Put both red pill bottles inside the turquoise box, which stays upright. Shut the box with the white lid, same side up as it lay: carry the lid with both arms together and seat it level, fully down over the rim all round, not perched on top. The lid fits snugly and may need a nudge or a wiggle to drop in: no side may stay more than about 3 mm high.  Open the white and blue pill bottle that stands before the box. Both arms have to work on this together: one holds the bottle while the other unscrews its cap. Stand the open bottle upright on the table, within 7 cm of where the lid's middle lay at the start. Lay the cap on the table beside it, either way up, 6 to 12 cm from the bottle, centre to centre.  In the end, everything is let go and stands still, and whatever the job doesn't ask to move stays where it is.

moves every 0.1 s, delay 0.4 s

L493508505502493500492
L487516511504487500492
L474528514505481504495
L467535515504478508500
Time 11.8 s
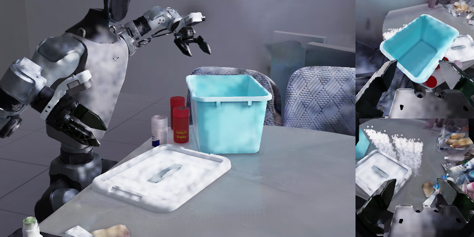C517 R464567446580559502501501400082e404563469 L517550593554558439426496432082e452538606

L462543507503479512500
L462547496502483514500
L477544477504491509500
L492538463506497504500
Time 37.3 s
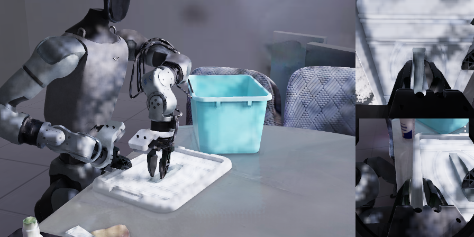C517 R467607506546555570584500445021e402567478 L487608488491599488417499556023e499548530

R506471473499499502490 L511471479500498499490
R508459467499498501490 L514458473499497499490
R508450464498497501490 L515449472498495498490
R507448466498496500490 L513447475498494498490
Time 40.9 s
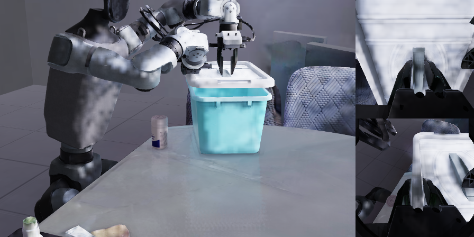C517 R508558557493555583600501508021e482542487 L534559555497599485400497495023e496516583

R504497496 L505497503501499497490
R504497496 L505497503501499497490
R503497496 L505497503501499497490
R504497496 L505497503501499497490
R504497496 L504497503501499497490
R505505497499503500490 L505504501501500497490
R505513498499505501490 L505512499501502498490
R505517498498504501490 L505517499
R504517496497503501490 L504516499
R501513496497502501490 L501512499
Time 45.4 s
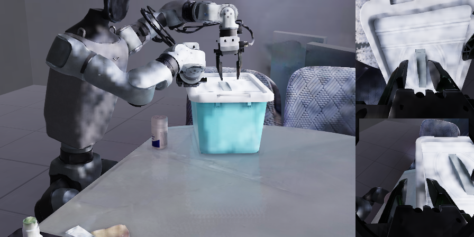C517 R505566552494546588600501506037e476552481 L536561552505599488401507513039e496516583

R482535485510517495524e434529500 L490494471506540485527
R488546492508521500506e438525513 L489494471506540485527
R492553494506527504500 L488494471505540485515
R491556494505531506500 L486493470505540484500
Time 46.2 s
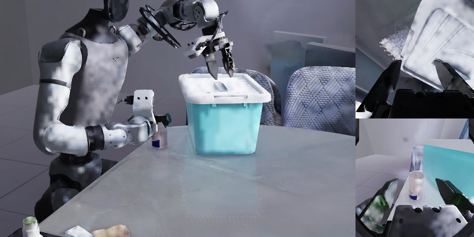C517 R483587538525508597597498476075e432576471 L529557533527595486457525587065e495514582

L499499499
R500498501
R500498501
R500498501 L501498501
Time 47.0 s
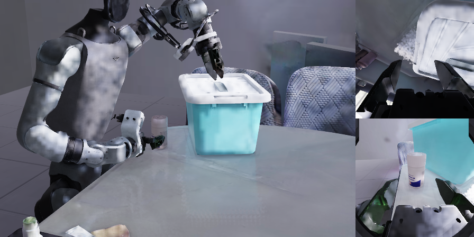C517 R481598537544508589589502455075e421578477 L526556527532593481485525596065e496514581

R500498501
hold
hold
hold
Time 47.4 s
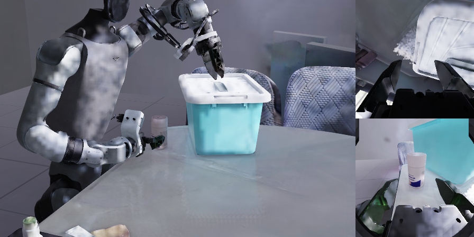C517 R481598537544508589590502456075e421578477 L526556527532593481485525596065e496514581

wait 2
R506504513
R513508525
R516510532
R513511531
R509510524498500502492
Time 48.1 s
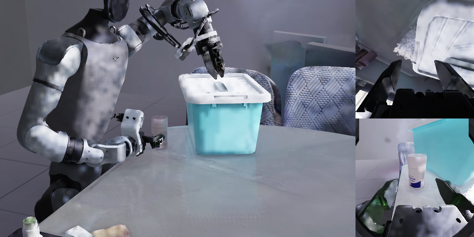C517 R482597538544507589590502456075e422578478 L526556527532593481485525596065e496514581

R507507517499500501492
R502506508499500502460
R500503504499500501460
R500501502499500501460
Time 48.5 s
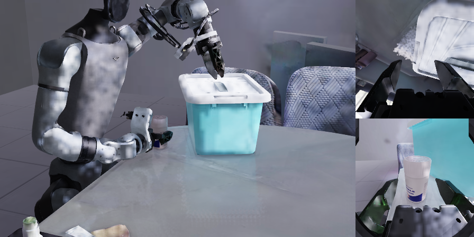C517 R487599548544506589590501455074e428581484 L526556527532593481485525596065e496514581

R500501502500500500460
R499501501500500500460
R499501501500499500460
R500495497 L496501494500508497500
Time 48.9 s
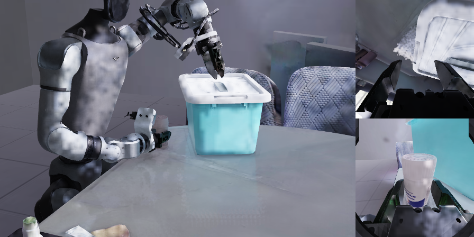C517 R489600551545507589589501455045e430582486 L526556527532593481485525596065e496514581

R500489493500500501490 L491502488501516495500
R503486478502501500490 L486503478501528491500
R506485464505502499490 L483504472502535488500
R509490454505503498490 L481505470502539487500
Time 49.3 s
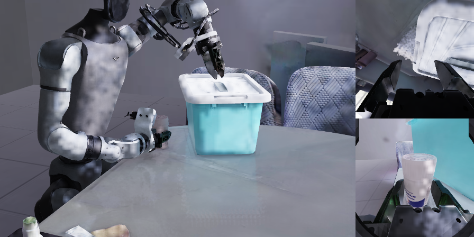C517 R489600551545507589589501455045e430582486 L526556527532593481486525596065e496514581

R509492452506504497490 L480506470502540487500
R508495450504505498490e494495487 L479510472503541488500
R507497448503506499490e493494487 L479512472503541489500
R505496447501507500490 L479517475505540492500e514510481
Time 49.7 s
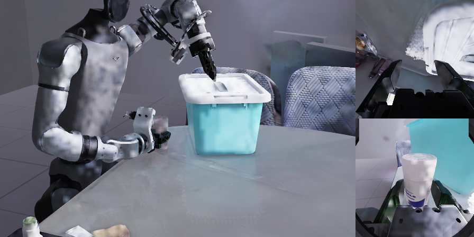C517 R489598542545508589589502455045e428580481 L522556519535589471520523595065e497513579

R504496446499507501490 L479520477507540493500e516512476
R503503449499507501490 L478521480509540495500
R503508452499507500490 L479520484511539495500
R502512466500506501490 L477522491515537497500
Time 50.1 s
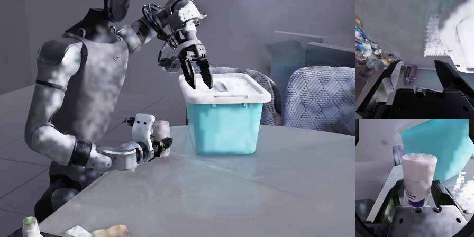C517 R490597526548504587587502452045e426578476 L514559509529586458566514574065e500513573

R502510478499505500490 L476523496518536497500
R503504489 L476521501520534497500
R503503492 L477519504522533497500e498510458
R502503494 L477519507523532497500e494511456
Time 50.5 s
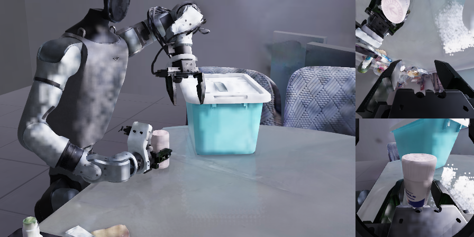C517 R490599511553507584584502446045e424576471 L505567501512590458594504534065e504516562

R502503494 L476518508523531497500
R502503494 L485517508518523497500
R502503494 L492517507512515497500
R502503494 L500510505506506498500
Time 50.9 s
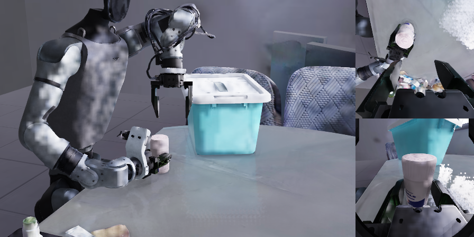C517 R490600508555506584584501445045e425576471 L495575501500598479599498490065e504518547

R502503494 L501504503502502499500e498497498
R502503496 L502501502e499494501
R501503496 L502501501
R501503496 L501502502
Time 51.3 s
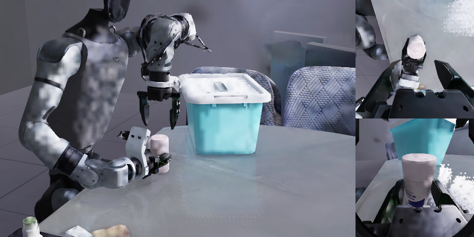C517 R490600508555506583584500445045e425576471 L488581502500600499593500462065e501522535

R501503496 L502501502
R501503496 L501500502
R501503496 L501500502
R501503496 L501500502
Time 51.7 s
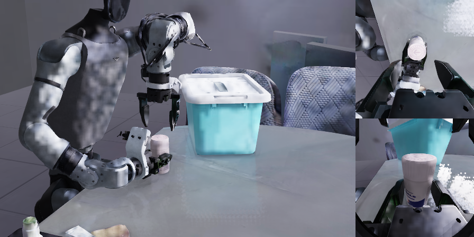C517 R490600508555506583583500445045e425576471 L488582502499600500593501462065e501522535

R501503496 L501501502
R501503497 L501501502
R501503498 L501500502
R500502499 L501500502
R500502499 L501500502
L501500502
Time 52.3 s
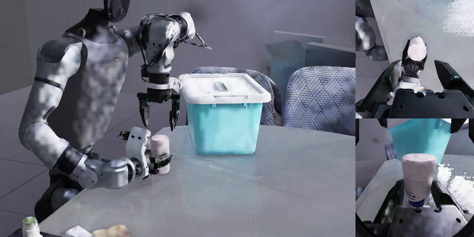C517 R491600507556506583583501444045e425576471 L488582502500600500593500462065e500522535

L501500502
L501501502
L501501502
L501500502
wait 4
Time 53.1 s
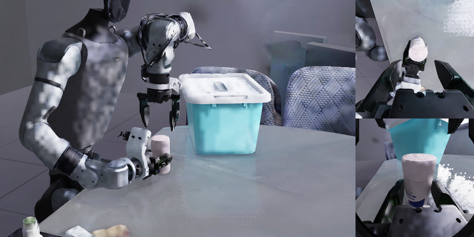C517 R491600507556506583583501444045e425576471 L488582502500600500592500462065e501522535

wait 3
L500512502
L499524503
L499528504
L498524504e501507499
L498516503e499500498
L499512502
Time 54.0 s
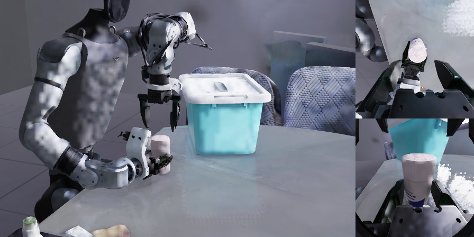C517 R491600507556506583583501444045e425576471 L489584503500600500592500462065e501522535

L499506501501500501460
L499503501501500501460
L498502501501501500460
L498502501501500501460
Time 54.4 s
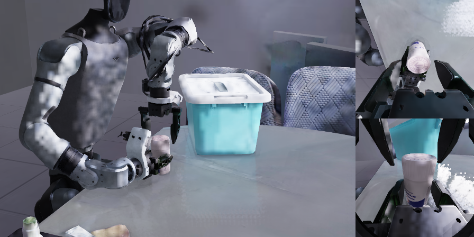C517 R491600507556506583583501444045e425576471 L489591504501600500593499462065e502525535

L498502501501500501460
L498502501501500501460
L498502501501491501490
L498502501501482501490
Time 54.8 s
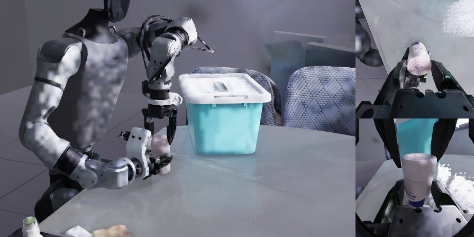C517 R491600507556506583583501444045e425576471 L489592504501600500592499462046e502525535

L497502502501465502490
L497502501500453502490
L497502501500445502490
L498502501501444502490
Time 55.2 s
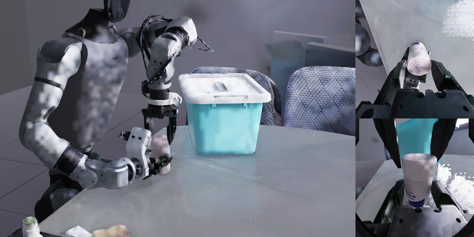C517 R491600507556506583583501444045e425576471 L489592504501600500594499466046e502525535

L498502501501444502490e507503513
L497502502501445502490e509507514
L498501501501444501490
L498502501501445501490
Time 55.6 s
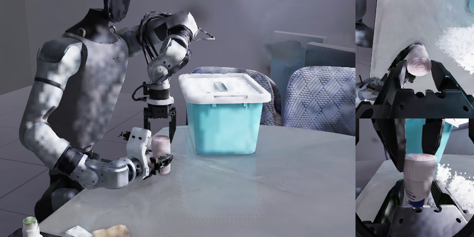C517 R491600507556506582583501444045e425576471 L488592504501600500598499518045e502522537

L498501501501445501490
L499501502501445501490e504510502
L499499502501445501490e504512500
L500496502501444501490
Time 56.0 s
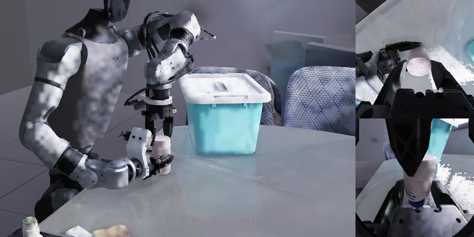C517 R491600507557506582582501443045e425576471 L488592504500600500567500574045e504522541

L500496503501444501490
L501495504501443501490
L501496504502454500490
L501496504502463500490
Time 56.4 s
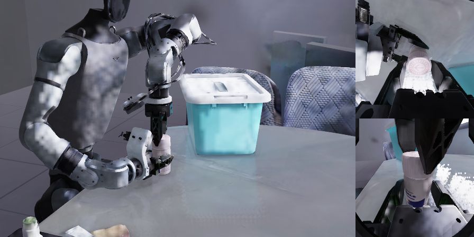C517 R491600507557506582582501443045e425576471 L488591503500600499509501600045e505524541

L500498504502479501490e500514495
L501499504502489501490
L501499503501496500490
L500501504
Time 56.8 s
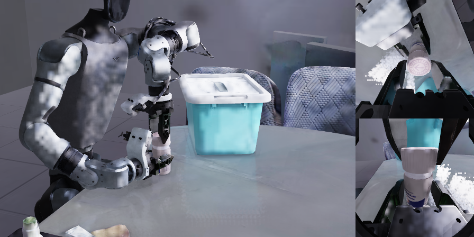C517 R491600507557506582582501443045e425576471 L488590502500600498451502587045e504528538

L500502504
L501502503
L501502503
L501502503
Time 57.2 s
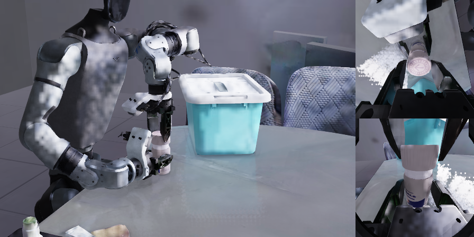C517 R491600507556506582583501444045e425576471 L488589502500600498441502580045e504531537

L501501504
L500501504
L500501503
L501501503
L501501503
L501488503
L501475503
L514474501502496501490
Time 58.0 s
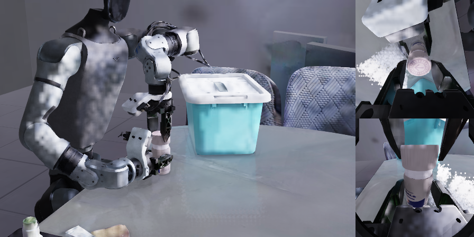C517 R491600507556506582583501444045e425576471 L488589502500600498440502580045e504531537

L525481496500495502490
L539491492499492501490
L548496489498491500490
L548508489499492499490
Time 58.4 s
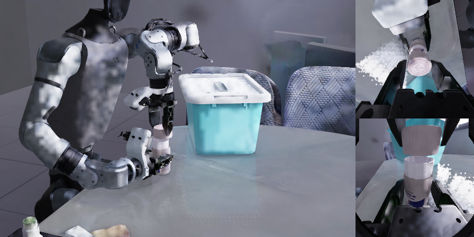C517 R491600507556506582582501443045e425576471 L490584504501600500438501579045e504527538

L546517489499492499490
L530533493499495499490
L517543495498498498490
L507549496498501498490
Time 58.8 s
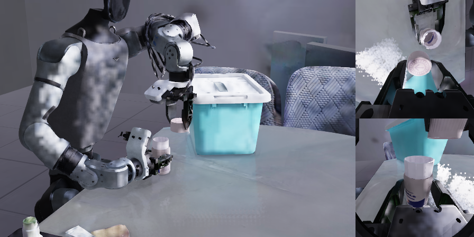C517 R491600507556506582582501443045e425576471 L502581502499600501430498572045e505524542

L505549495498501498490
L505537495498501498490
L505526496498501497490
L505514496498501497490
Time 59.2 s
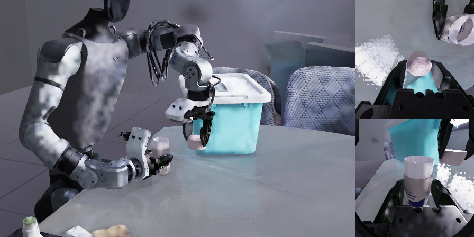C517 R491600507556506582582501443045e425576471 L510594502497600502426496567045e506532541

L503509496
L503504496498501499525
L501502496498501499525
L501500496499501499521
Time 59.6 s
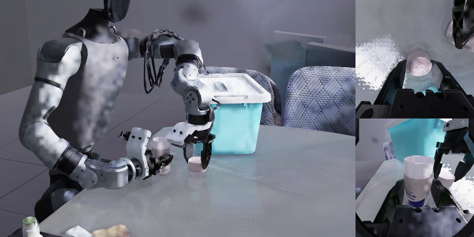C517 R491600507556506582582501443045e425576471 L511607501498600502426497567045e506541539

L501500497499501499505
L501500497e500504501
L501500497
L501499497
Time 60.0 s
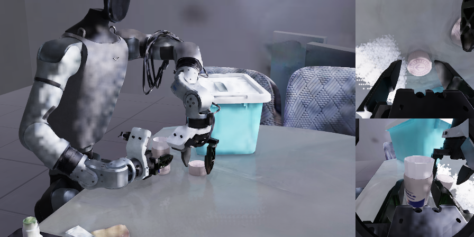C517 R491600507556506582582501443045e425576471 L511609501498600501426498567067e505542539

L501498497
L500499497
L500499497
L500499497
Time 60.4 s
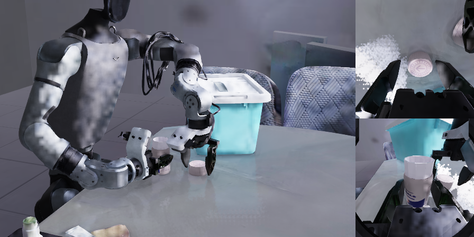C517 R491600507556506582582501443045e425576471 L512609501499600501426499568069e505543539

L500499497
L500499497
L500499497
L500499497
L500499497
L500499497
L500499498
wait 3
R500500500500500500537 L499488499
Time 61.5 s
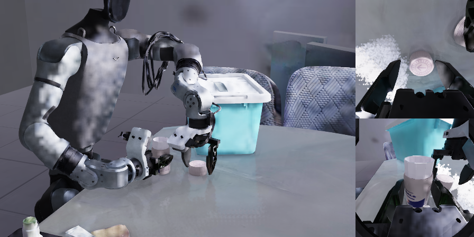C517 R491600507556506582582501443045e425576471 L512609500500600500426500567069e505543539

R500500500500500500537 L499475499
R500497501501499498530 L499461499
R502491503501499495511 L498455500
R496486494498499499500 L495458500
R490479485494499501500 L495462501
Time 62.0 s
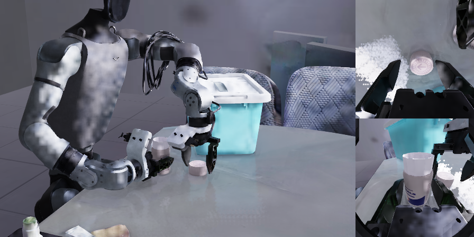C517 R491602506557509582582504443060e425576471 L512606500501600500427501568069e505541540

R487472478492500503500 L496472501
R489468478493500502500 L497479501
R492472483496500501500 L497487500
R496475488498500499500 L498491500
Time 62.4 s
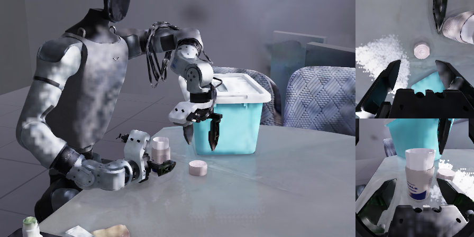C517 R488602504555513582583504444080e423574469 L513592500502600499427502568069e506532541

R501482494 L498495500
R503487498500500497500 L499497500
R504491500501501497500 L499498499
R504492500501501497500 L499498499
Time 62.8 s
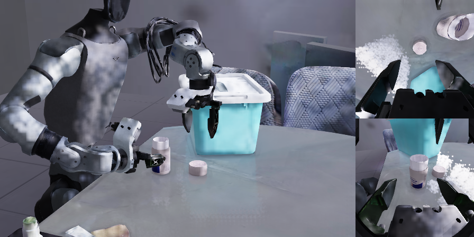C517 R483596496553525581583504444080e416564461 L513585500501600500427501568069e506527542

R504493500501500497500 L499498500
R503493500501500497500 L499498500
R503493500501500497500 L499498499
R503493500501500497500 L499498499
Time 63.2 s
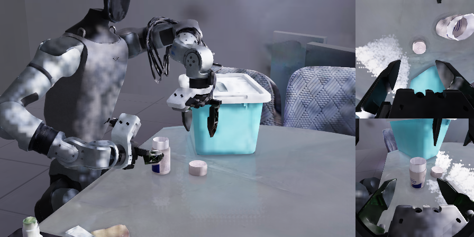C517 R482594495554526580583504444080e415562460 L512584500501600500427500568069e506527542

R503493500501500497500 L499498499
R503493500501500497500 L499498499
R504493500501500497500 L499498499
R504493500501500497500 L499498499
R503493500501500497500 L499498499
R503493500501500497500 L499498500
R503493500501500497500 L499499500
R503493500501500497500
R503493500501500497500
R503493500501500497500
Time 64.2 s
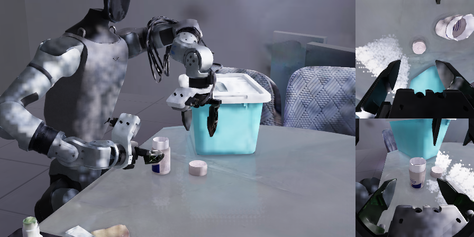C517 R482593495554526580582504444080e415562460 L512584500501600500427500568069e505527542

R503494500501500497500
R502496501
R501498501
R501498500
hold
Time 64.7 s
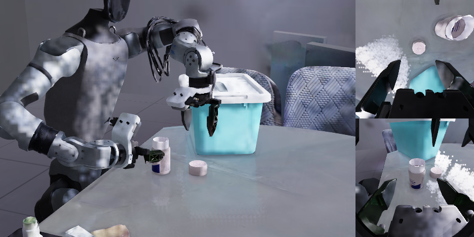C517 R483593495554525580582503443080e415562460 L512584500500600500427500568069e505527542

hold
hold
hold
hold
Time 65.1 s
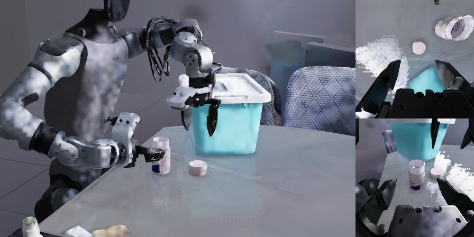C517 R483592495554525580582502443080e415562460 L512584500500600500427500568069e505527542

hold
hold
hold
hold
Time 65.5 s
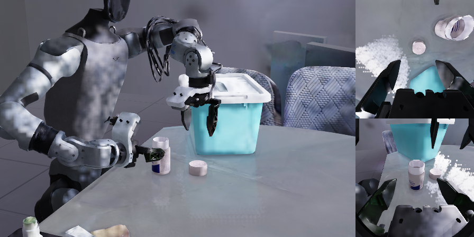C517 R483592495554524580582502443080e415562460 L512584500500600500427500568069e505527542

hold
hold
hold
hold
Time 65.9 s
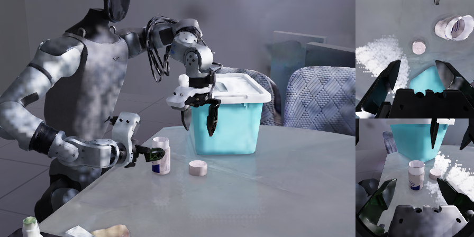C517 R483592495555524580582502443080e415562460 L512584500500600500427500568069e505527542

done
